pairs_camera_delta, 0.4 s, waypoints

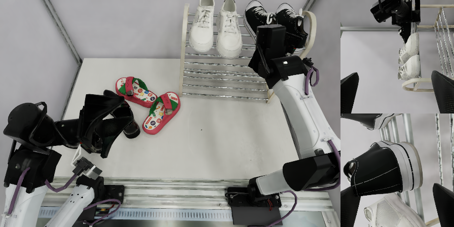R 334 -239 683, 57 -45 69, -20 74 65, 84. L -114 -2 481, 99 -11 2, 4 50 86, 85. Camera 861, -1 -51 -86

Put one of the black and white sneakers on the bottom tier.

R: position x=+5 y=-10 z=+1 rotation rx=+9.6 ry=+5.2 rz=-3.1 grip=+1 | L: position x=+0 y=+0 z=+0 grip=-1
